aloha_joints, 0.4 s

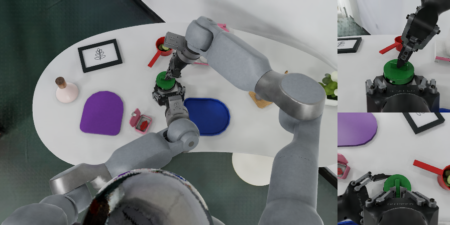R joints 9 76 -66 53 32 -32 -54, 599 13 48, 3 36 -93, 99 -11 -1, 10. L joints 43 -82 30 -77 -54 5 -70, 595 14 9, 85 21 -49, 24 -97 0, 74. Camera 2 -20 1143, 39 2 -92, 4 -100 0
[0.747, -1.431, 0.527, -1.336, -0.937, 0.081, -1.223, 0.73, 0.155, 1.334, -1.160, 0.922, 0.566, -0.563, -0.940, 0.10]

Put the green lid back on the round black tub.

[0.741, -1.429, 0.532, -1.334, -0.942, 0.077, -1.221, 0.33, 0.195, 1.289, -1.251, 1.050, 0.887, -0.729, -0.636, 0.00]
